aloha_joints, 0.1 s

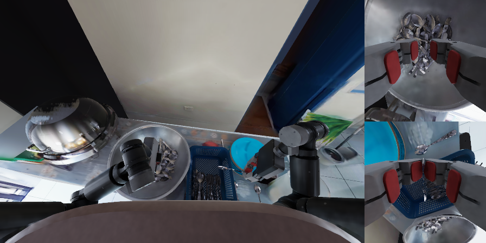R joints -80 103 -107 122 -2 -135 -45, 291 -354 217, -3 13 -99, -87 48 9, 8. L joints -97 -113 162 -99 18 116 29, 367 144 228, 29 0 -96, -95 10 -29, 31. Torso joints 279. Base. Head 0 50. Camera 78 0 943, 63 0 -77, 0 -100 0
[-1.694, -1.966, 2.826, -1.719, 0.314, 2.025, 0.512, 0.29, -1.393, 1.803, -1.874, 2.129, -0.043, -2.349, -0.783, 0.08, 0.279, 0.000, 0.000, 0.000, 0.000, 0.878]

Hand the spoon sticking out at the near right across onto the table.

[-1.694, -1.966, 2.826, -1.720, 0.314, 2.025, 0.512, 0.26, -1.412, 1.807, -1.817, 2.161, -0.037, -2.351, -0.772, 0.07, 0.279, 0.000, 0.000, 0.000, 0.000, 0.878]
